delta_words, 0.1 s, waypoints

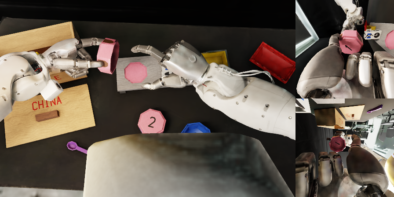R -13 598 275, -86 48 17, 22 65 -72, 89, tips -68 -39 201, -69 -145 201, -28 -75 100, -8 -78 93, 10 -86 82. L -116 579 288, 97 2 -24, 18 58 79, 81, tips -58 51 198, -59 149 198, -26 77 97, -6 79 93, 13 86 84. Camera 783, 0 96 30, 100 0 0

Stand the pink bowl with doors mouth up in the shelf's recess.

R left 1 down 1 tipaway 0 open 3t500500500i500501500 L right 54 down 5 near 24 tipnear 12 ccw 8 tipright 20 close 43i500500500
